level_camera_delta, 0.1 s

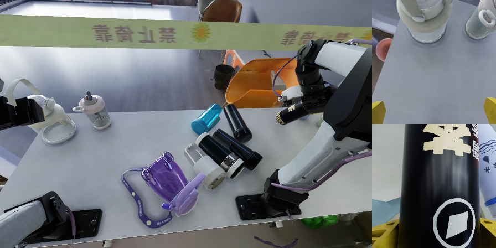R 510 363 439, 68 74 0, 22 -20 96, 64. L -408 306 241, -21 87 44, 90 0 44, 93. Camera 542, 4 76 65, 100 -5 0

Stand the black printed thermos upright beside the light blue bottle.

R521472512486494478459 L500500500500500500501
